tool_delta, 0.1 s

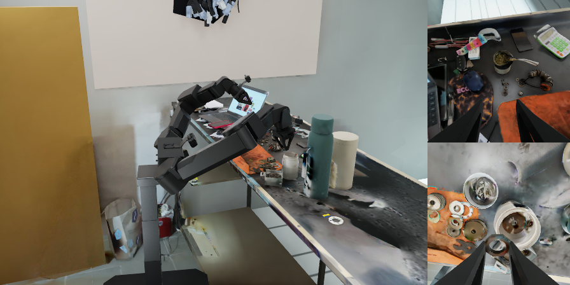R 312 622 1649, 19 98 10, 48 0 -88, 28. L 189 532 2094, 76 64 11, 13 0 -99, 40. Base. Camera 756, 0 34 94, 100 0 0

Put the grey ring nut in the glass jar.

R503512507499501501493 L500500500500500500499 B500500500
